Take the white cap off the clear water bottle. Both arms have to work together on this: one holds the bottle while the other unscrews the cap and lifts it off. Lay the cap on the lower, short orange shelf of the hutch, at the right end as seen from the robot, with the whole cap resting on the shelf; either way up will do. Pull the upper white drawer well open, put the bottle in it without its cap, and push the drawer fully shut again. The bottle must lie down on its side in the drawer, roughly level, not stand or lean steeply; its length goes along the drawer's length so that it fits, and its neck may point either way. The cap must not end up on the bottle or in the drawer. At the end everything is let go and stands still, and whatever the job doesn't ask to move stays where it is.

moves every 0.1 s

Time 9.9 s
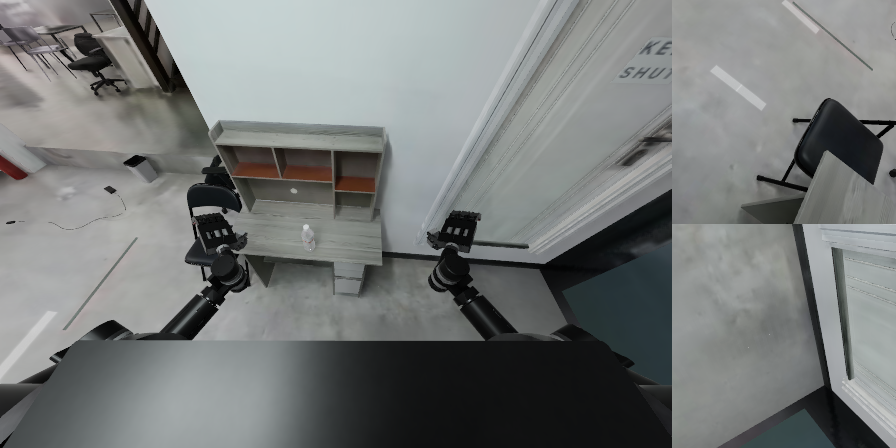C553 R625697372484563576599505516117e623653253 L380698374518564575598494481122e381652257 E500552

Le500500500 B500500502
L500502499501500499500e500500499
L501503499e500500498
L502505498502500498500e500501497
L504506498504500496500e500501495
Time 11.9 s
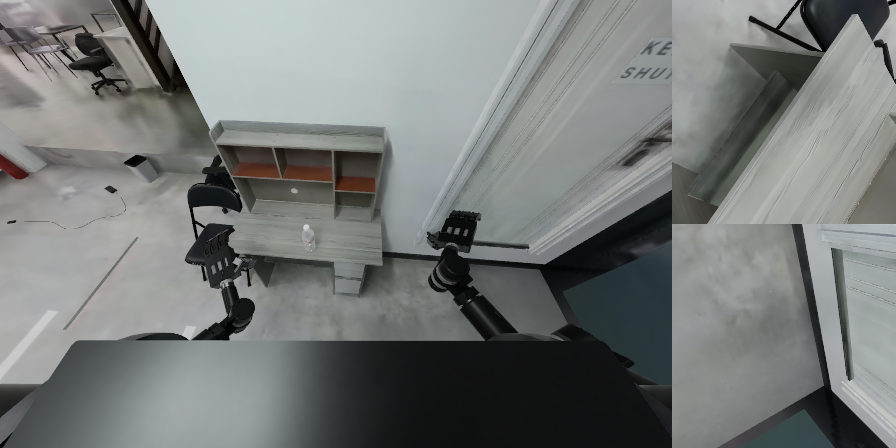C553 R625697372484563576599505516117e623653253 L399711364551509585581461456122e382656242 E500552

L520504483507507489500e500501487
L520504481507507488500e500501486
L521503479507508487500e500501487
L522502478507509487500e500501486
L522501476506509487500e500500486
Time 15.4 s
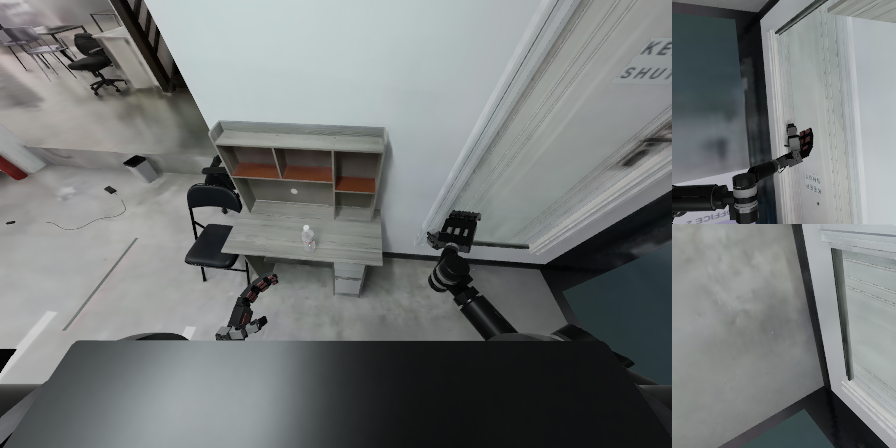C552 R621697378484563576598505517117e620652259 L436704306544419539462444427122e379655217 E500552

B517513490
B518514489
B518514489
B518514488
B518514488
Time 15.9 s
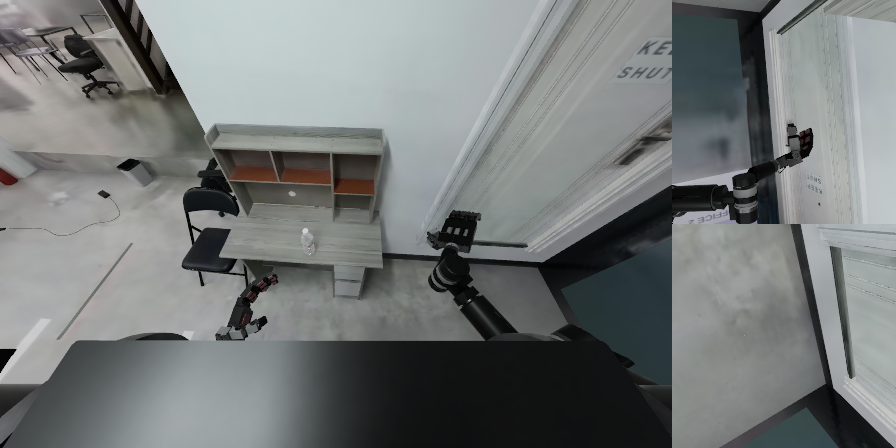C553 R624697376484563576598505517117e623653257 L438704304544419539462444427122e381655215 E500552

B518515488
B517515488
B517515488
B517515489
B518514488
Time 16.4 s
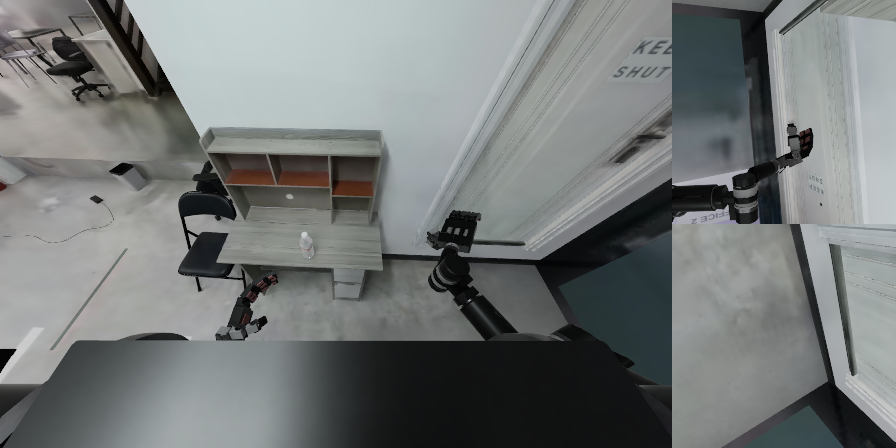C553 R621698381484563576599505516117e620654262 L435705310544419539461444427122e378656222 E500552

B518514488
B518514488
B518515488
B518515488
B517515488
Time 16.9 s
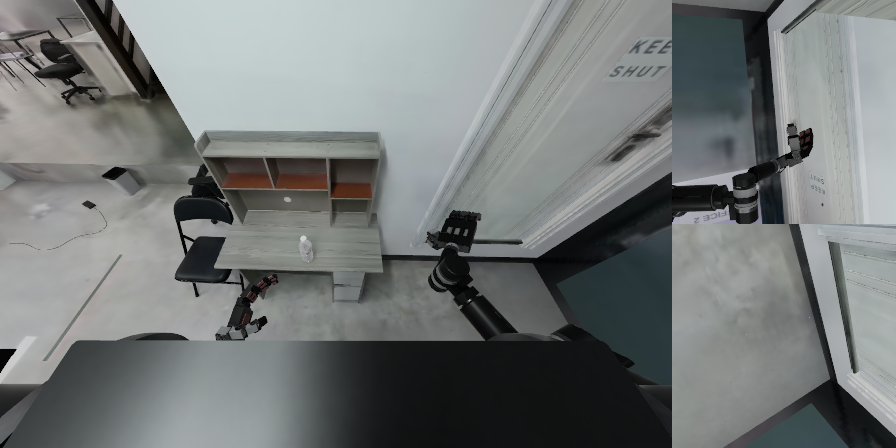C552 R622698377484563576598505517117e621653258 L437705305544419539462444427122e379656217 E500552

B517515489
B517515489
B518514488
B518514488
B518514488
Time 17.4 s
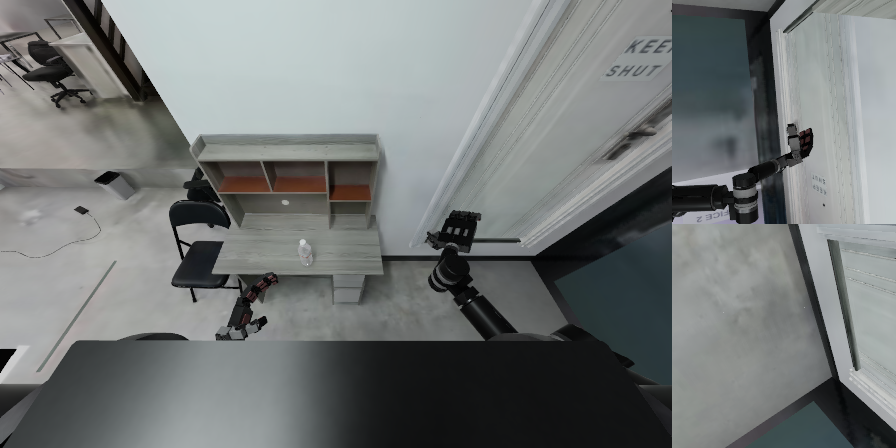C552 R622697378484563576599505516117e621653259 L437704307544419539461444427122e379655219 E500552

B518515488
B518515488
B517515488
B517515488
B517515489
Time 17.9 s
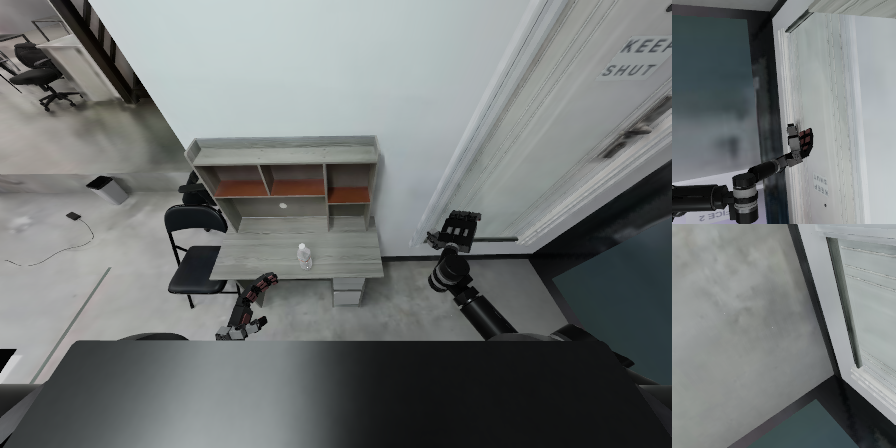C552 R627696379484563576599505516117e626652259 L442703308544419539461444427122e384654219 E500552

B517515488
B518515488
B518514488
B518514488
B518514489
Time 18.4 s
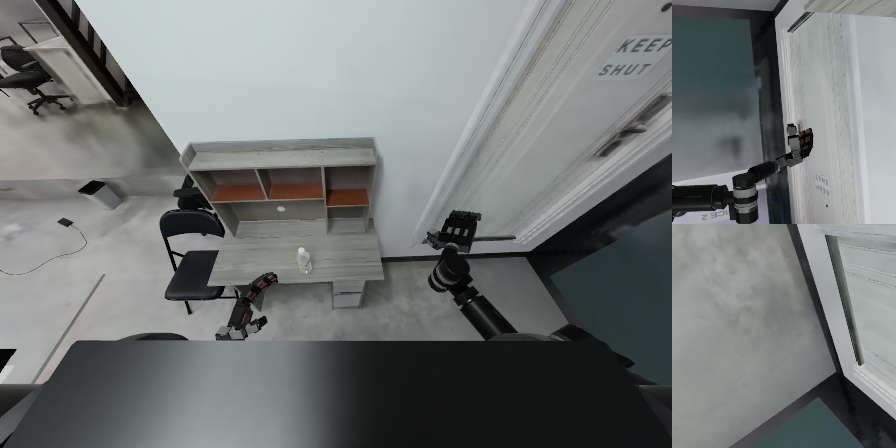C552 R623695376484563576599505516117e622650257 L437701305544419539461444427122e380652217 E500552

B517515489
B517515488
B517515488
B517515488
B517515488
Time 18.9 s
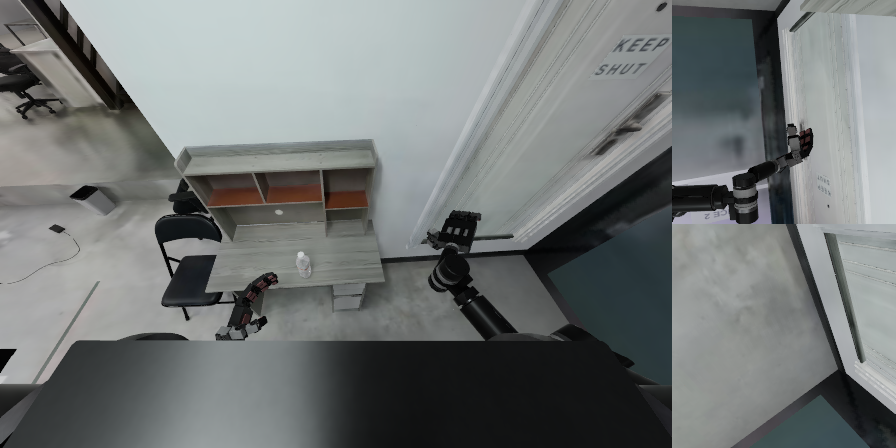C553 R622697375484563576598505516117e621652256 L437703304544419539462444427122e379654215 E500552

B517515488
B518515488
B518515488
B518514489
B518514489
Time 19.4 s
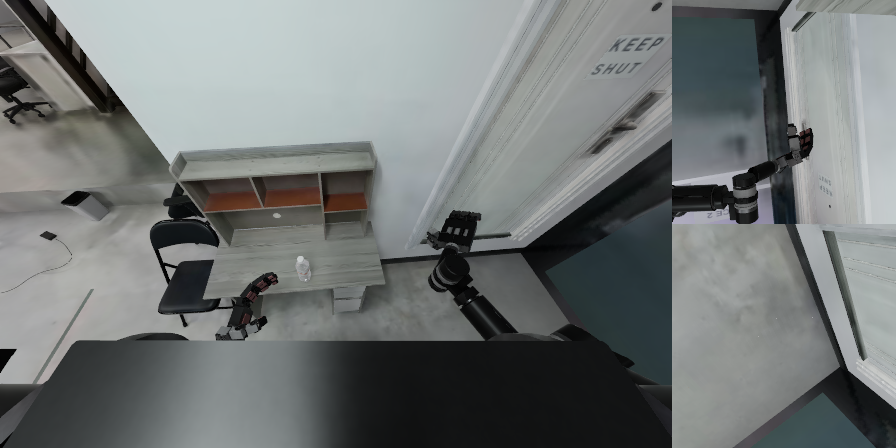C553 R622699377483563576598505518117e622654257 L437706303544419540462444427122e381656214 E500552

B517514488
B517515488
B517515488
B517515488
B517515489
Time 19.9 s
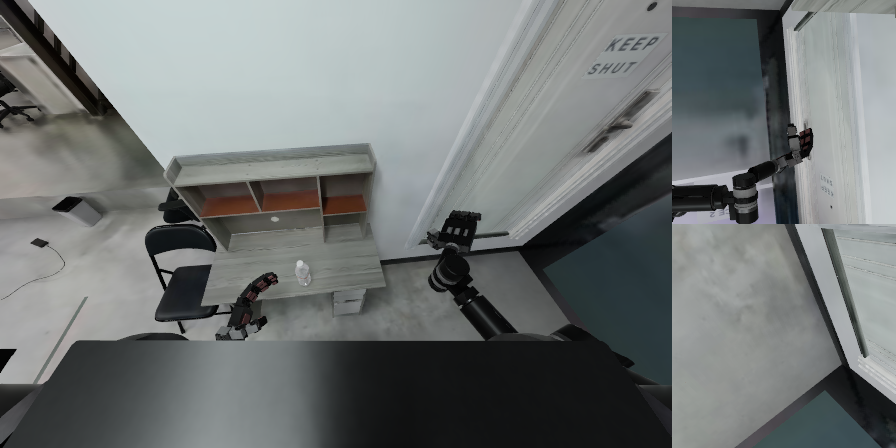C552 R624697376484563576598505517117e623652257 L438703304544419539462444427122e381654216 E500552

B517515489
B517515489
B517515488
B517515488
B517515488
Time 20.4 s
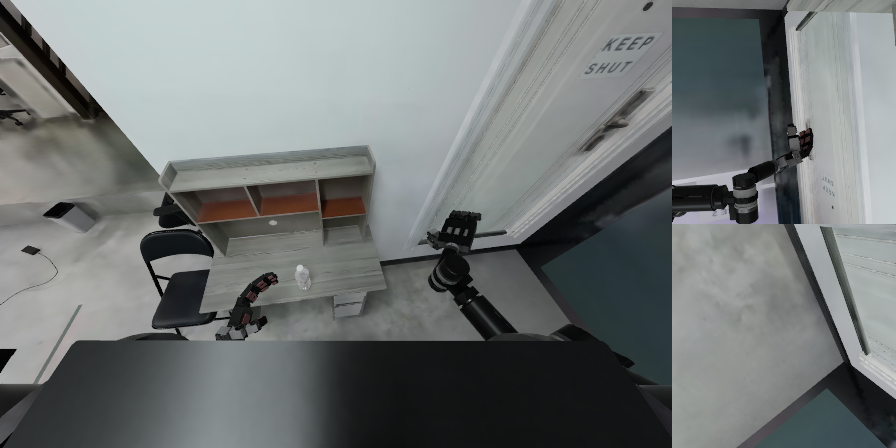C553 R619698376483563576598505517117e618653257 L434704304544419539462444427122e377655215 E500552

B518515488
B518515488
B518514488
B517514488
B517514488
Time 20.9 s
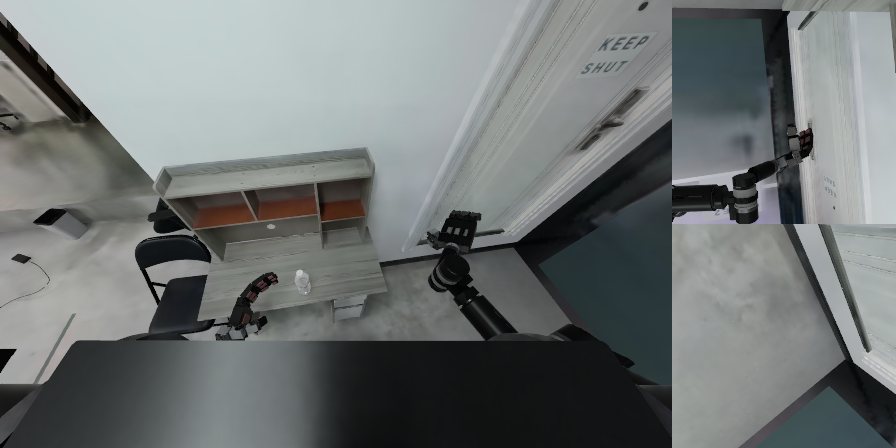C552 R623695379484563576599505516117e621651259 L437702308544419539461444427122e379653220 E500552

B517515488
B517515488
B517515489
B517515489
B517515489
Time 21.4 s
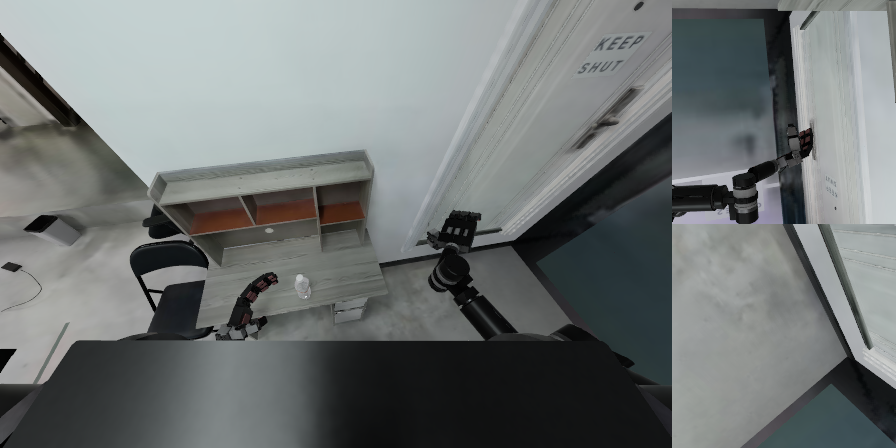C552 R623696377484563576599505516117e621652257 L437703306544419539461444427122e379654218 E500552

B517515488
B517515488
B517515488
B517515488
B517515488
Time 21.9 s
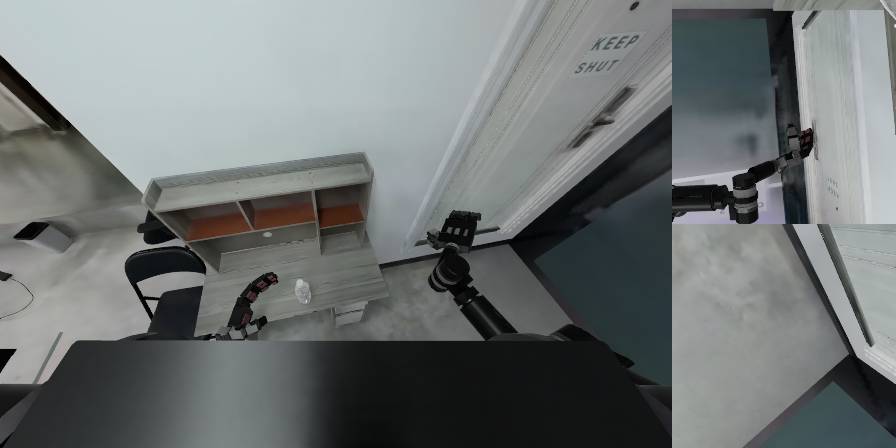C552 R625699374483563576598505517117e625655255 L440706302544419539462444427122e383657213 E500552

B517515488
B517515488
B517515488
B517515488
B517515489
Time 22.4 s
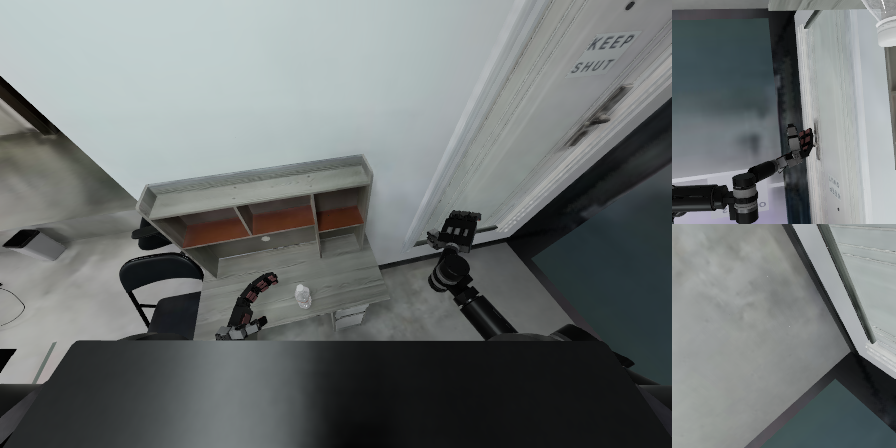C553 R622699375484563576599505516117e621654256 L436705304544419539462444427122e379656215 E500552

B517515489
B517515488
B517514488
B517514488
B517514488
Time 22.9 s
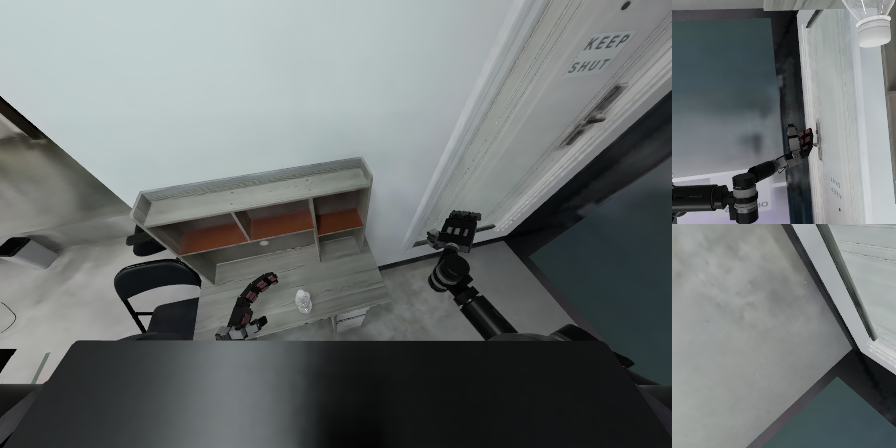C552 R622697377483563576598505517117e622652257 L437703304544419540462444427122e380654215 E500552

B517515488
B517515488
B517515489
B517515489
B517515489
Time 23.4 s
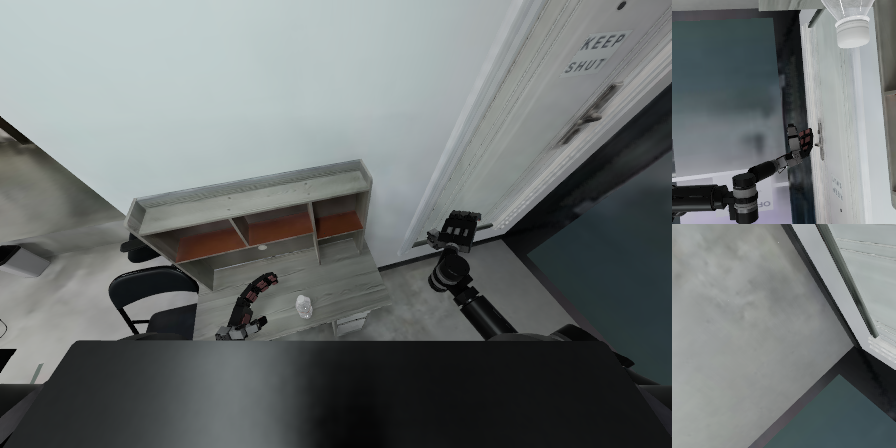C553 R619699377484563576599505516117e617654257 L433705306544419539461444427122e375656218 E500552

B517515488
B517515488
B517515488
B517515488
B516515488
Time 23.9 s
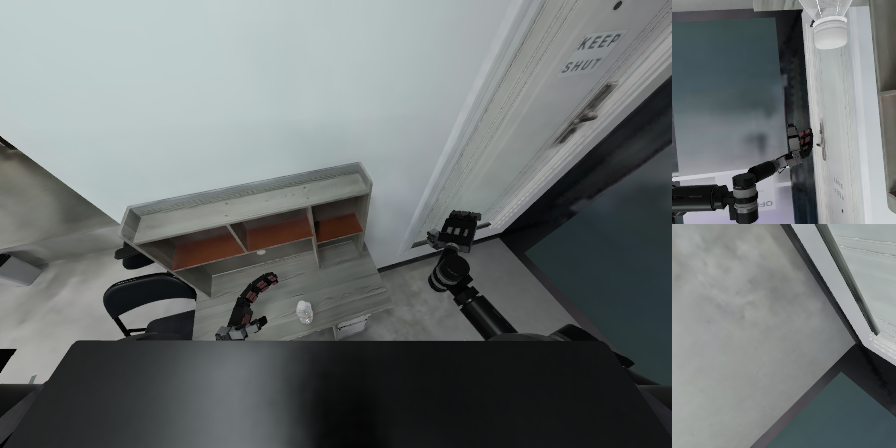C552 R626698378484563576599505516117e624653258 L440704307544419539461444427122e382655219 E500552

B516515488
B516515488
B517515488
B517515489
B517515488
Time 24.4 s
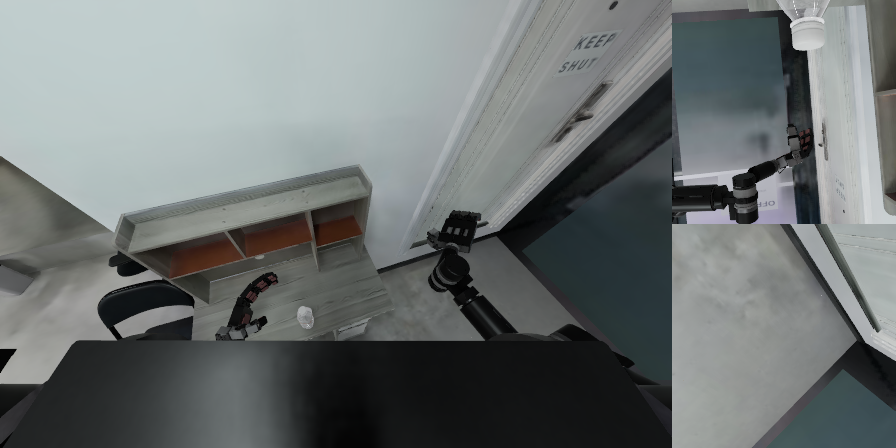C552 R623698378483563576598505518117e623654259 L438705305544419540462444426122e382656215 E500552

B513512491
B509509494
B505506496
hold
hold
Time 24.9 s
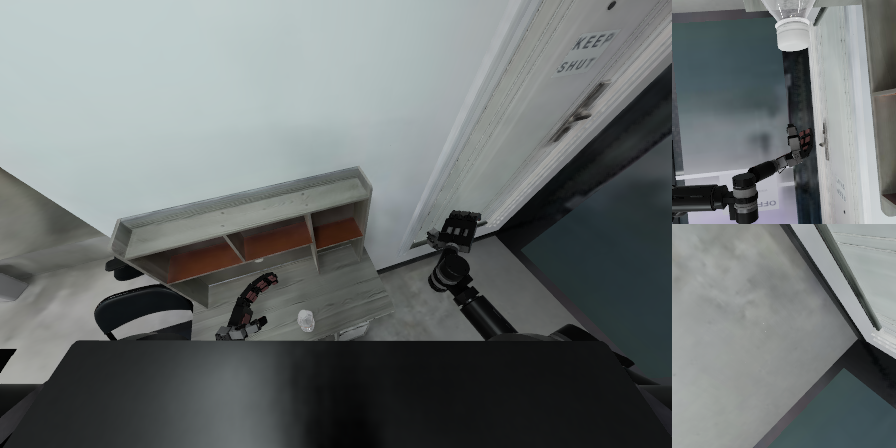C552 R623695380483563576598505517117e623651260 L438702307544419539462444427122e381653218 E500552

hold
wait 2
R495500498500498500493 L501504500500500500495
R491501497500496499493 L502509499500500500495
R489502495499495499495 L504512499e532503511
R488502495499494499494 L505513499e543502515
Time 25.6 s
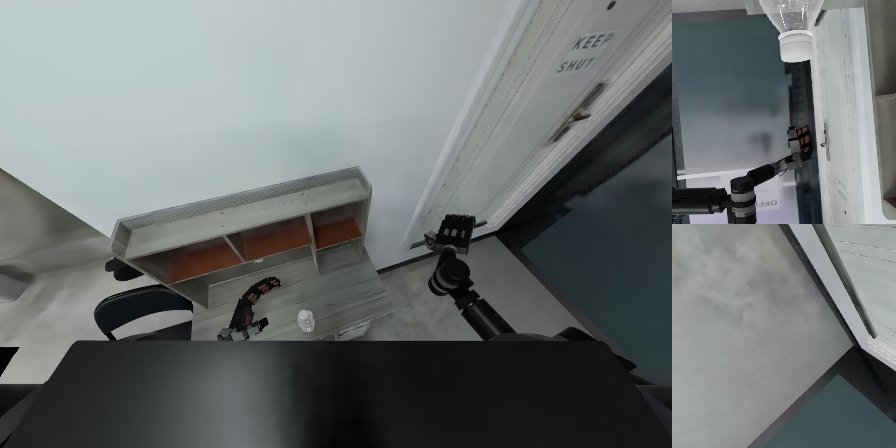C552 R619696378479563575597504523104e624652258 L439706307544419539462444427117e389654221 E500552

R487502495499494499500 L505514499
R487502494499494499500 L505513500
R493501496500497499500 L505507501e512507508
R493503497500497499493 L502510499e505511503
R489502496499495499493 L503512499
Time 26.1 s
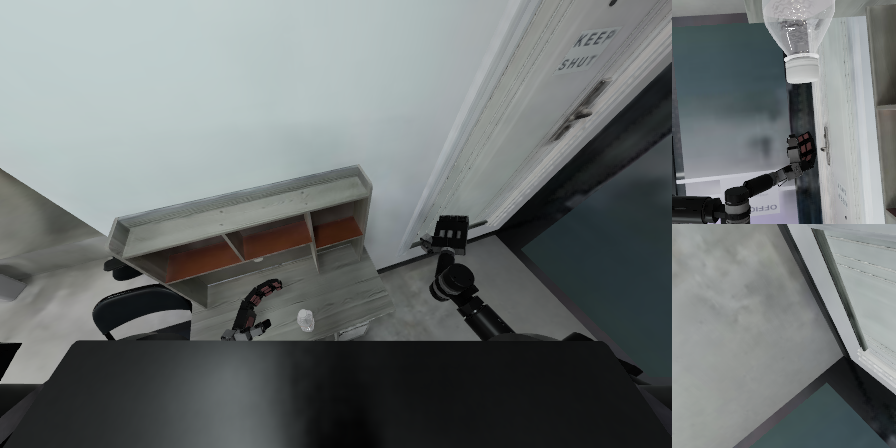C553 R615697372474565572595503532097e628656251 L442713303544419540462443427117e403658223 E500552

R488504495499494500500 L503515499
R488503495500494500500 L503515499
R490503496500495499500 L502513499
R490503496499495499494 L502512499
R488503495499495499494 L503514499
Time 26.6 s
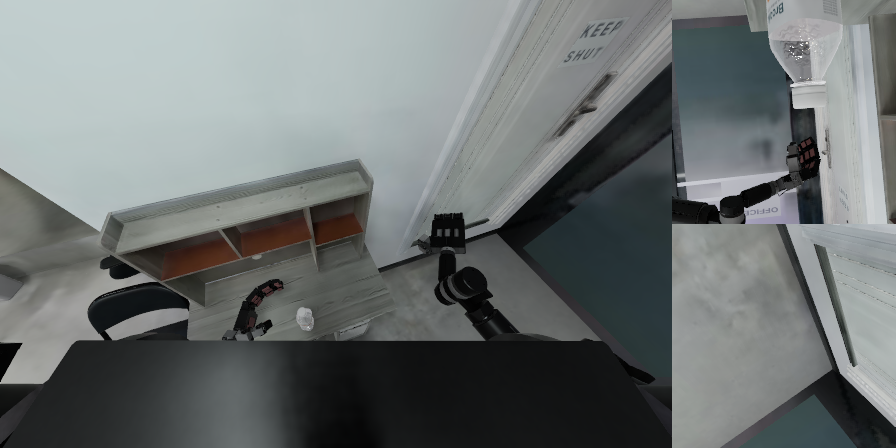C552 R604688372468566568591502542091e627652250 L438709303544419540462443427117e399654223 E500552

R488504495500494499500 L503515499
R487504495500494499500 L503515498
R490503495499496499500 L503512498
R490503496499495500494 L503512499
R488502496500494500494 L504513499
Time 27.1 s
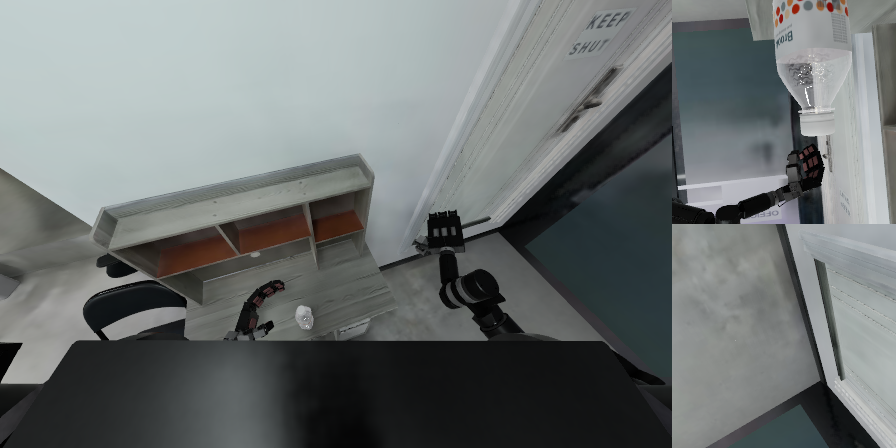C552 R603684372462567563586501551085e636653251 L445711304544419540462443427117e406655225 E500552

R488504495500495499500 L503516499
R488503495499494499500 L503515499
R490503496499495500500 L502512499
R491502496500496499494 L503512499
R488502496500495499493 L503514498
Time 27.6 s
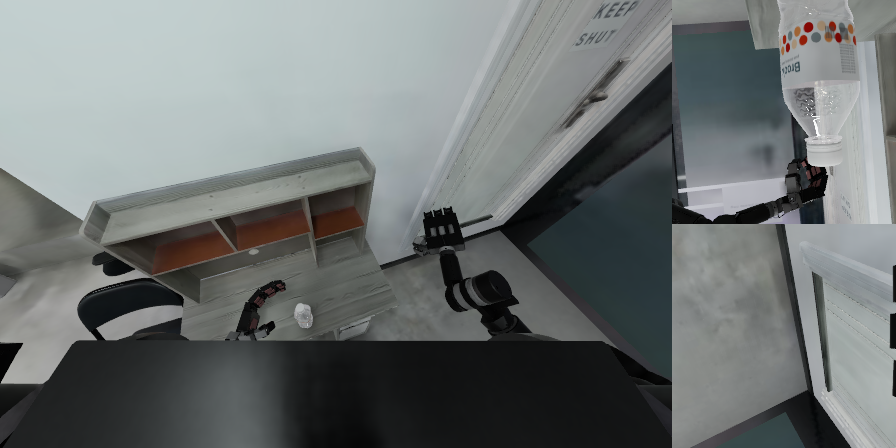C552 R594676362458569559582500558078e634651243 L443709299544419539461443427117e401654220 E500552

R487504495500494499500 L503515498
R487503495499494499500 L503515499
R490502496499495499500 L503512499
R490502497500495500494 L503512499
R489503496500495499494 L503513499501500499500
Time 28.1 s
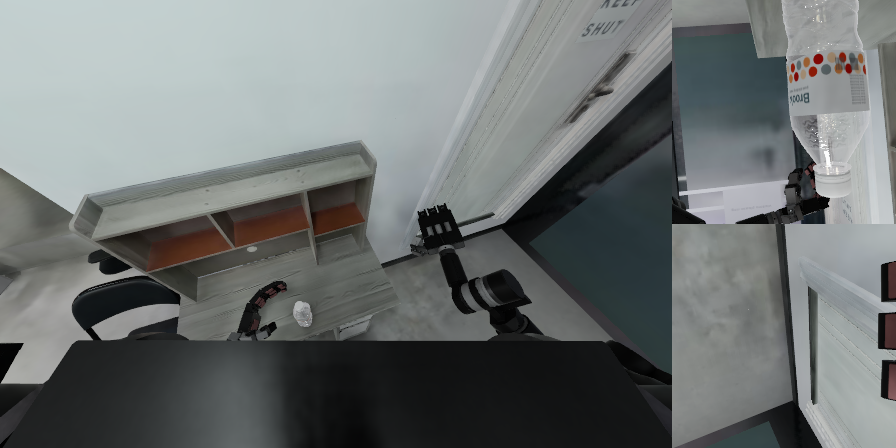C553 R587677364454570554575499566072e637657249 L444716303544419539461444427117e402660225 E500552

R489503496500495499500 L502514499
R489503497500495500500 L502513499
R491502497499496499500 L503511499
R494502497499497499500 L502508499
R494501498500497500500 L501508499
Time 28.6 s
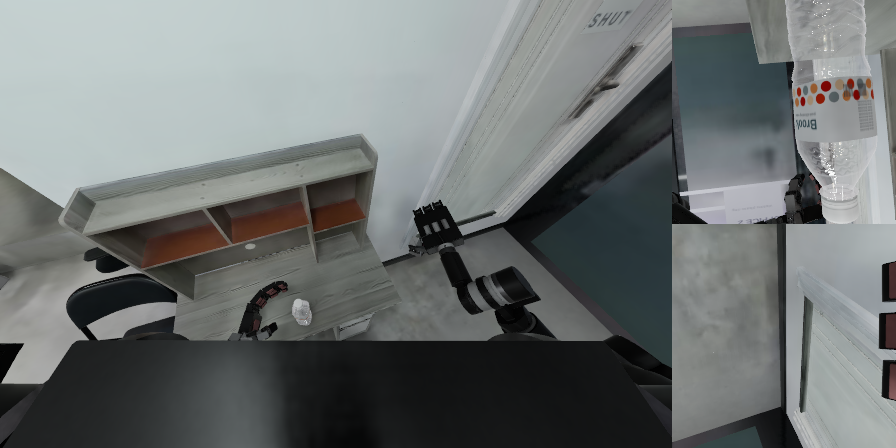C552 R582667363451572550570499571072e638650252 L444709303544419539461444427117e401655225 E500552

R493501498500497500500 L502508499
R494502498500497500500 L502508499
R495502498 L502507499
R495501498500498499500 L501506499
R495502498500497499500e499505498 L501506500
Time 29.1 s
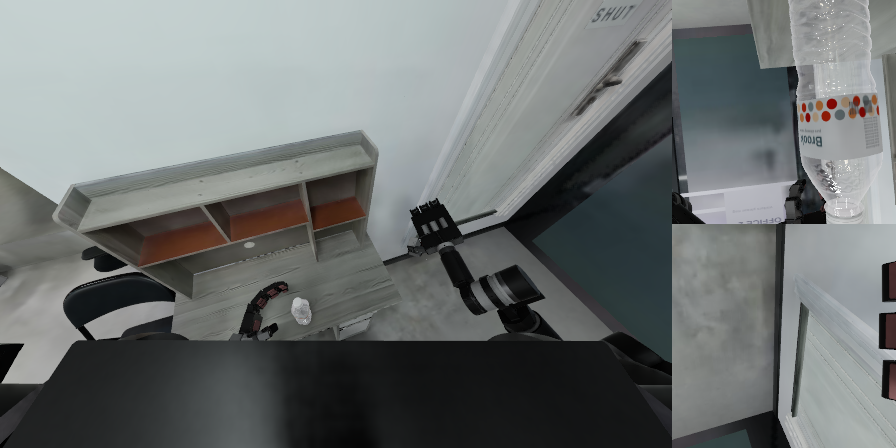C553 R580664359449572547566498575072e642649252 L447709300544419539461444427117e404655222 E500552

R496501499 L501505500
R496502499499499501500 L501506500
R496500499500498500500 L501504500
R497501499 L501504499
R498501498500499500500 L501503499
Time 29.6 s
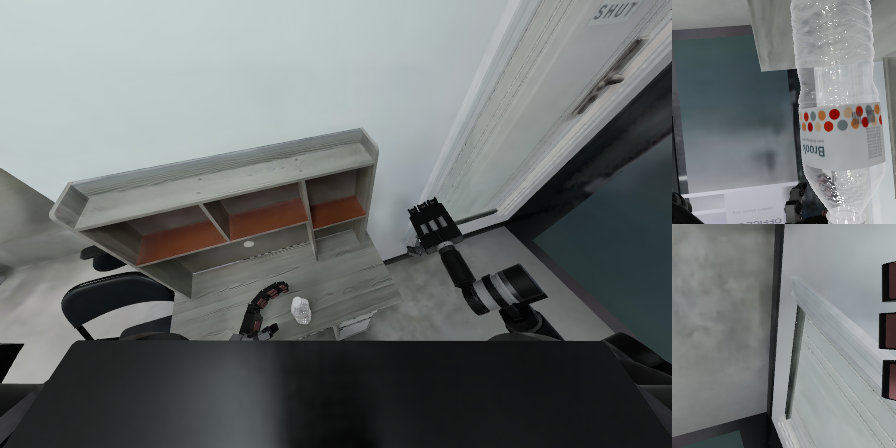C551 R580658362448572545564498577072e643645254 L448705303544419538461444427117e405651226 E500552

R498501499 L501504500
R498501500500499500500 L501504500
R498501499 L501503500
R498501499500499499500e497505497 L501503500
R498501500e496504496 L501503500
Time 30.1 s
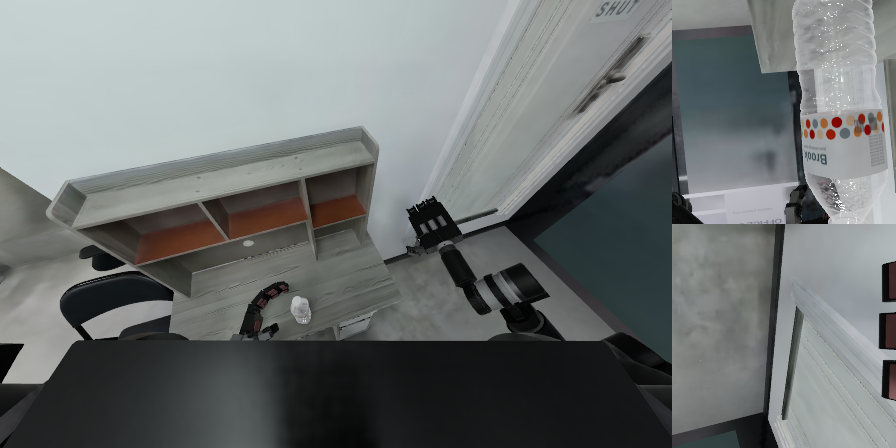C551 R579657361448573544563498578072e643645255 L449705303544419538461444427117e405651226 E500552

R497501499499499500500 L500502500
R498501499 L500503499
R498500499500499500500 L501503499
R498501499 L501504500
R498500500500499500500e498504496 L501503500
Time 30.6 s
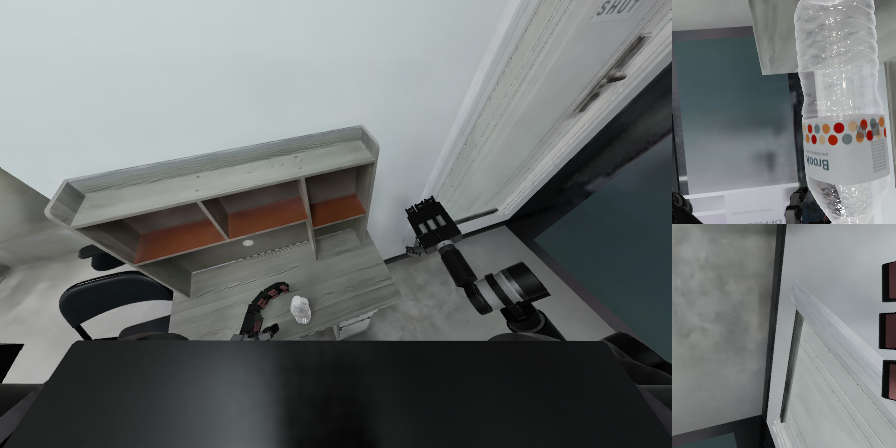C552 R576660360447573542560498580072e642650256 L448710300543419539462444426117e405655222 E500552

R498500500e497504495 L501503500
R499502499 L500502500
hold
hold
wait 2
R496501499500498500500 L504501501
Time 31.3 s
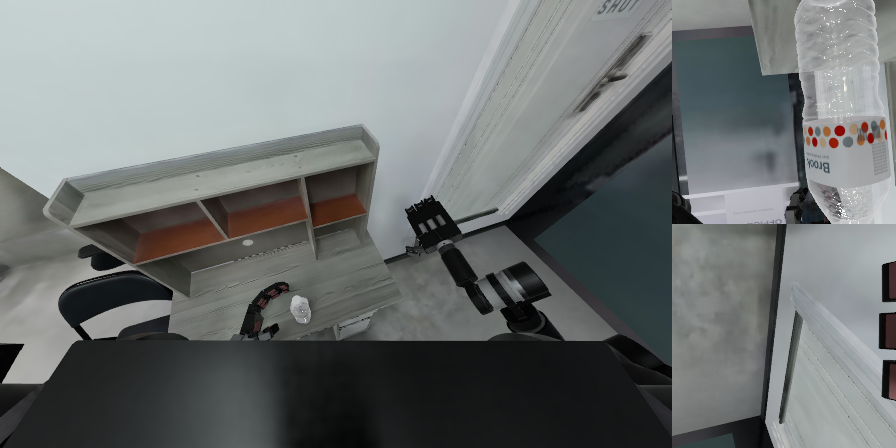C552 R575660360446573541559498581072e641650255 L448710300543419539462444426117e406655222 E500552

R493501497500496499500 L508501502
R490502496499495499500 L511501503500501500500
R488502496499494499500 L513502503
R488502495500494499500 L514502503
R493502497500497500500e499503497 L508502502
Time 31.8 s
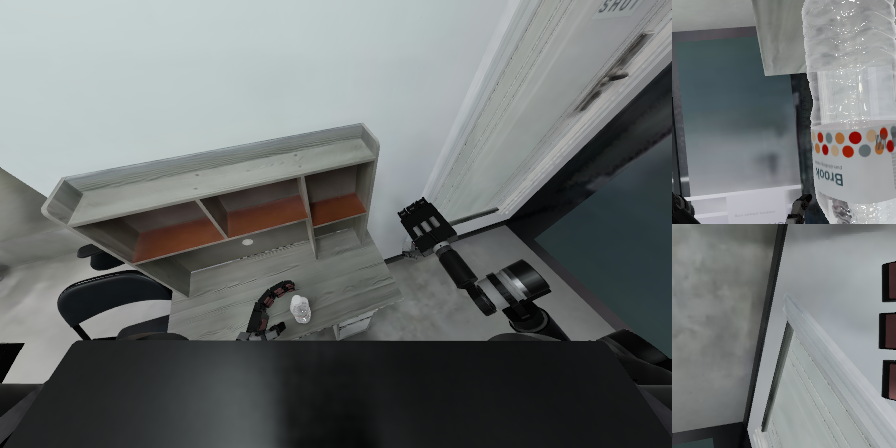C552 R572657356444574537553498585072e644647254 L454707302545419538460444427117e408652224 E500552

R493501497499496499500 L508501502
R488502495499494499500 L512501503
R487502496500494499500 L514502503
R491502496500496499500 L511501502
R491502496500496499500e499501499 L511501502
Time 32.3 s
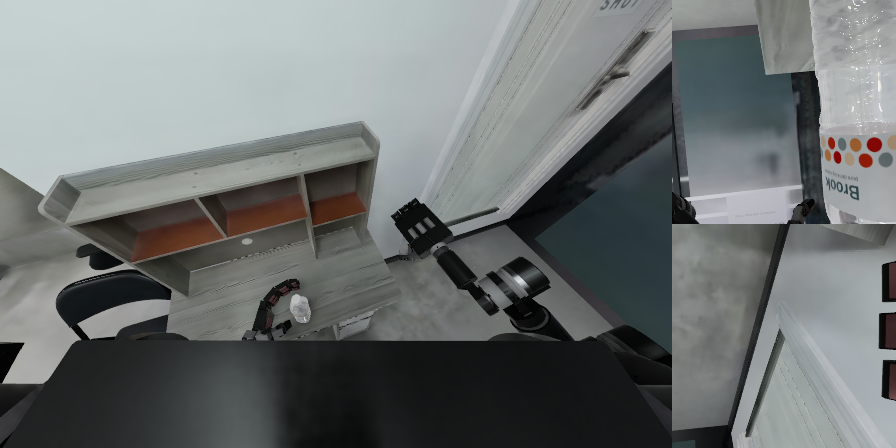C552 R567656354442576531546498589072e645646256 L460705303544419538460444427117e411652225 E500552

R488502495499494499500e499502502 L513501502
R487503495499494500500 L514501502
R490502497500496500500 L511502502
R490502496499496499500 L511501502500501500490
R488502496499494499500 L513501502499501500490e503500501
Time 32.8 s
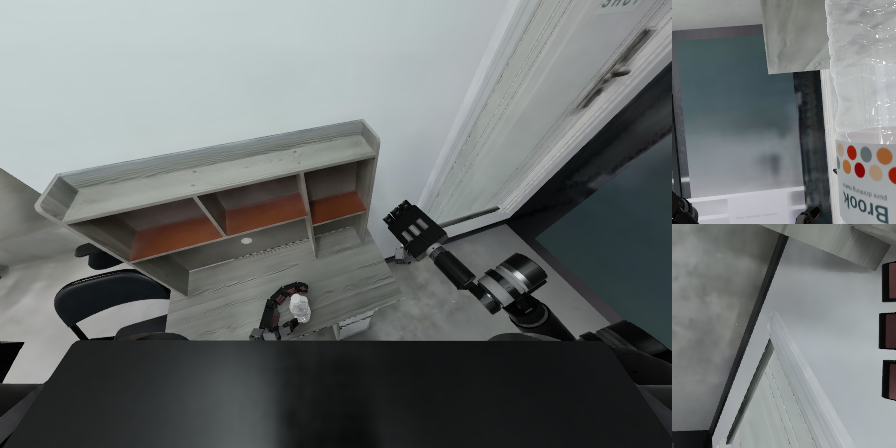C553 R558659349441577523535499593072e643648257 L465708302545419538460444428107e412655223 E500552

R488502496500494499500 L513500502
R491502497500496499500 L510500502
R491502496499496499500 L509500503501500500483
R491501496499495499500 L509500505501500500483
R492502497500496499500e498504501 L508501505
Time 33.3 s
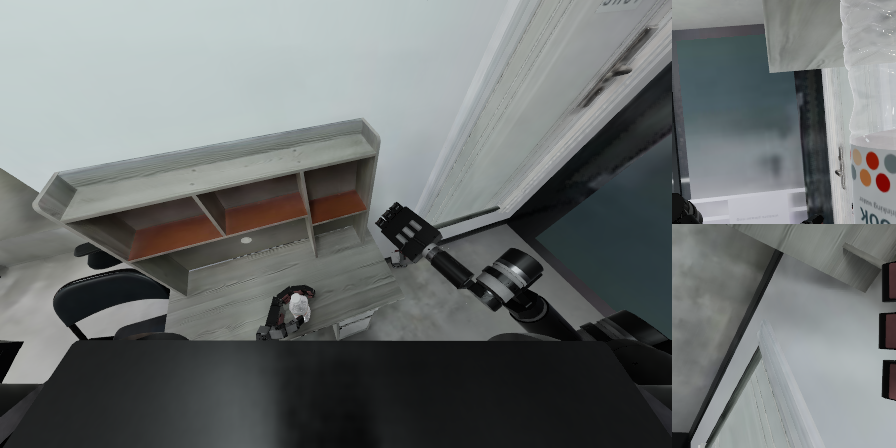C553 R552659347440578517527499596072e645647262 L470707303545419538460444428091e415654224 E500552

R493501498500497499500e496504497 L507500504
R492502497499497500500 L506500504
R494501498500497500500 L505500503
R495501498500497500500 L504501504500499499492
R495502498 L504501504500500500492
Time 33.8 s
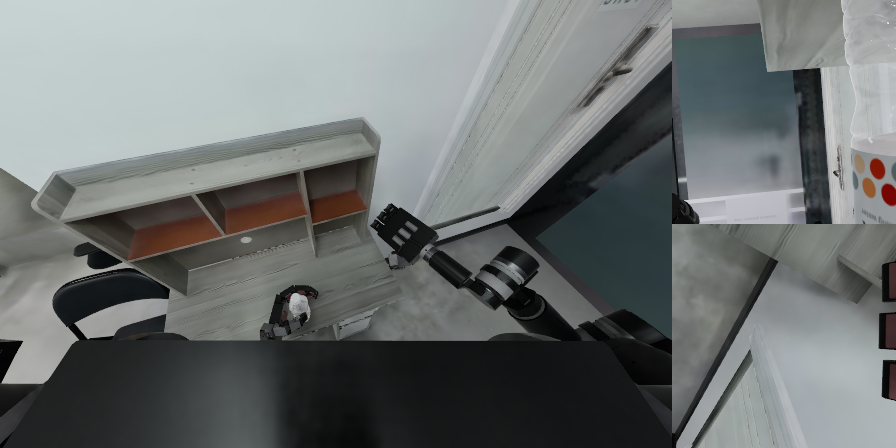C552 R550658346440579514522499598072e645646262 L474705305545419539460443428082e418653225 E500552

R496501499500498499500e497503499 L505500504
R496501498 L504500504
R496501498499498500500 L503500503
R496501498 L503501502
R497501499500499500500 L503501502
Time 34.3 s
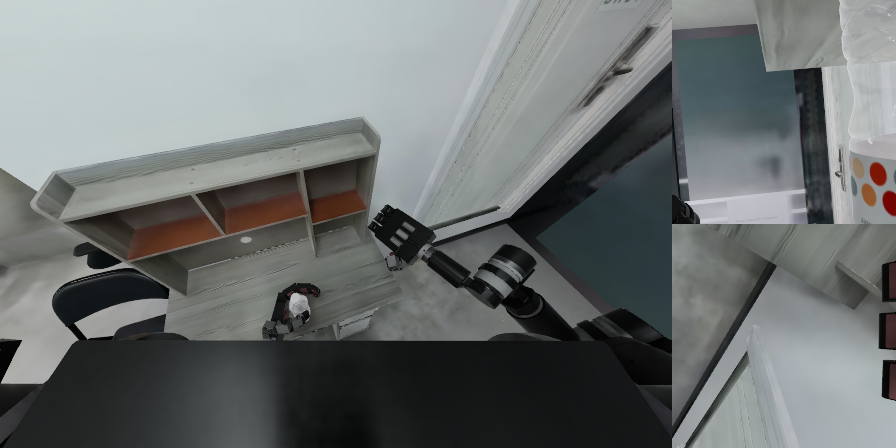C552 R548658345440579511518500598072e644646263 L476705307545419538460443428082e419653226 E500552

R497501499500498500500 L502501503
R497501499 L502500503
R498501500e496504497 L502500502
R498500499500499500500e496504497 L502500501
R498501499 L502501501
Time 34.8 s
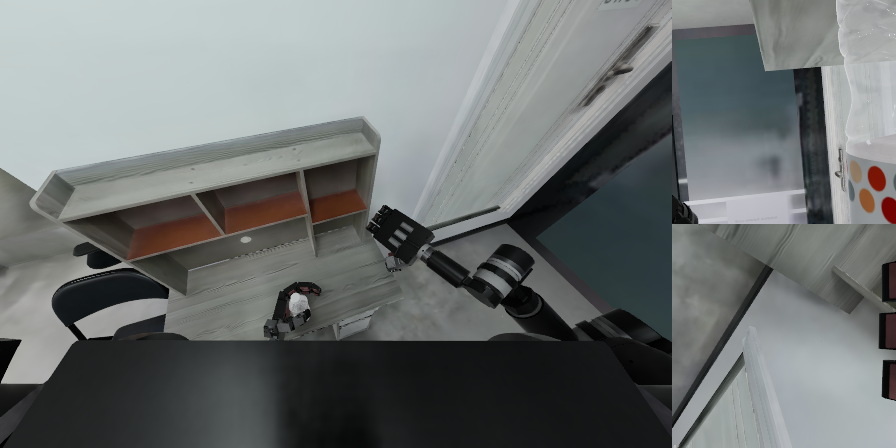C552 R547658345440579510516500599072e644646263 L477704308545419539460443428082e419652226 E500552

R498501500 L502501502
R498501499500499499500 L502500502
R498501499 L502500502
R498500499500499500500 L502501502
R497501499 L502501501
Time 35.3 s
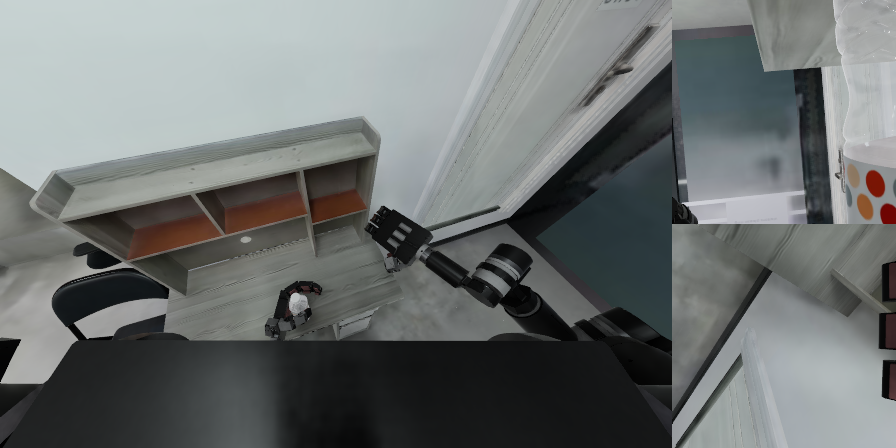C552 R546658344440580509515500599072e643646263 L477704309545420539460443428082e420652227 E500552

R498501500500498500500e497504497 L502500501
R498501499 L502501502
R498501499 L501500502
hold
hold
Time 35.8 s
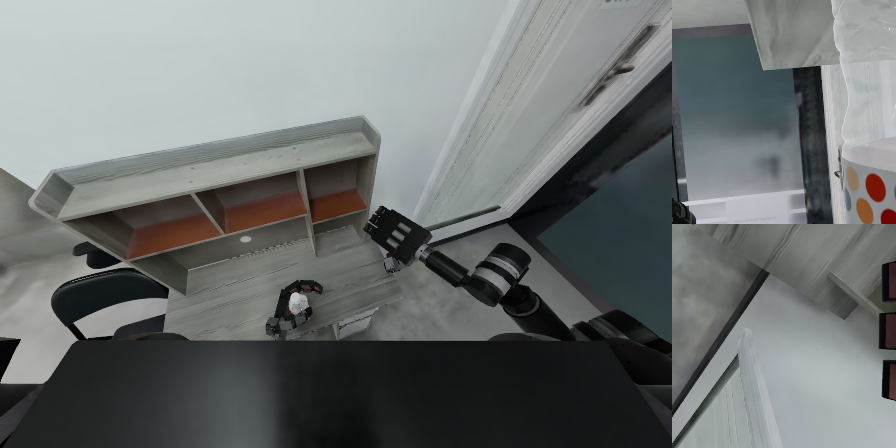C552 R545657344440580508513500599072e643646263 L478703309545419538460443428082e420652227 E500552

hold
hold
L500500500500500500479
L500500500500500500479
hold
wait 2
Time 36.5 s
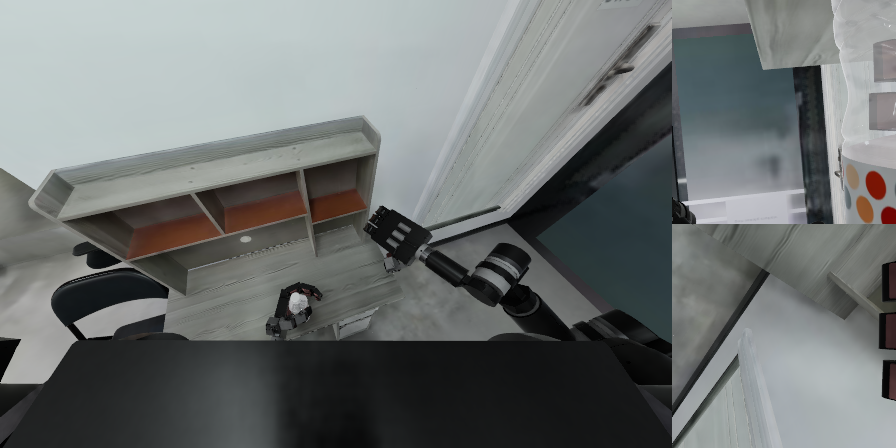C552 R545657344440580508513500599072e643646263 L478703309545419538460444428061e420652227 E500552

hold
L500501500500500500478
L500501500500500500478
hold
hold
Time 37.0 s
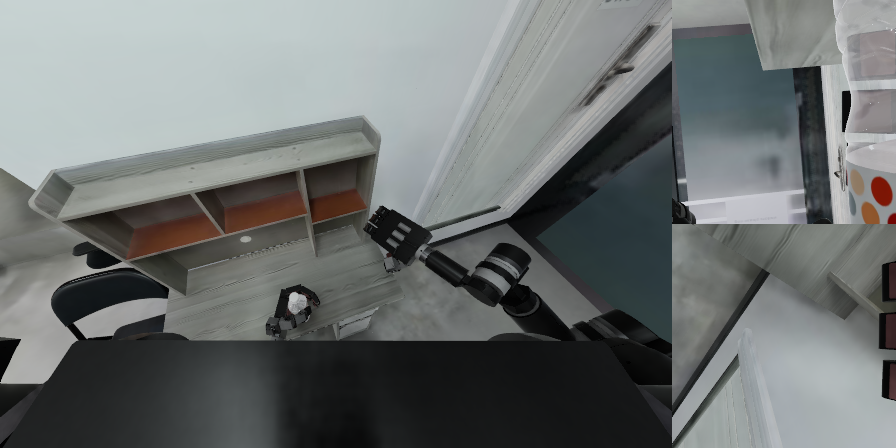C552 R545657344440580508513500599072e643646263 L478703309545419538460443428040e420652227 E500552

hold
hold
L500500500500500500479
L500500500500500500479
hold
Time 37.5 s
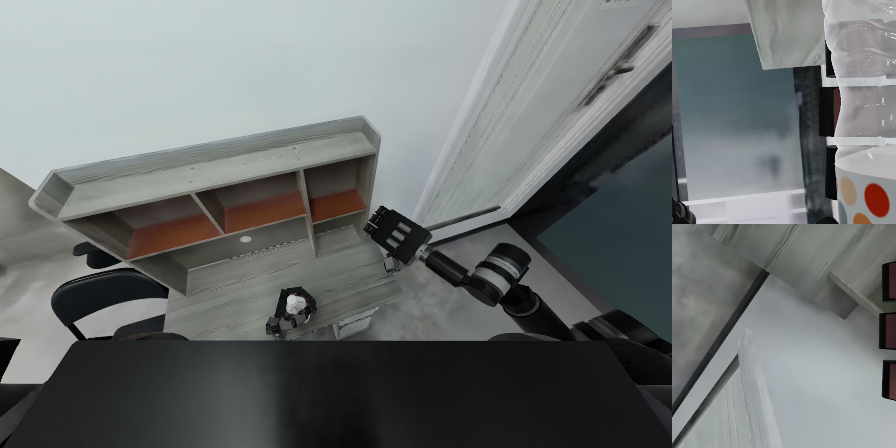C552 R545657344440580508513500599072e643646263 L478703309545419538460444428019e420652227 E500552

hold
hold
hold
hold
L500501500500500500482
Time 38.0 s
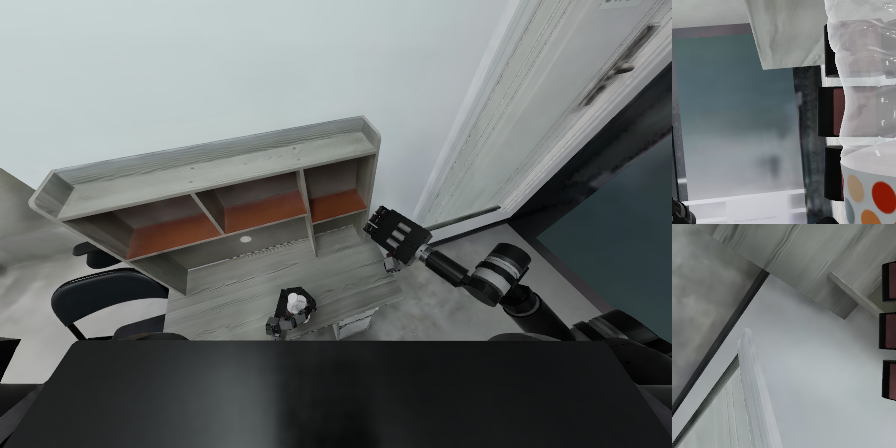C552 R545657344440580508513500599072e643646263 L478703309545419538460444428009e420652227 E500552

L500501500500500500482
hold
hold
hold
hold
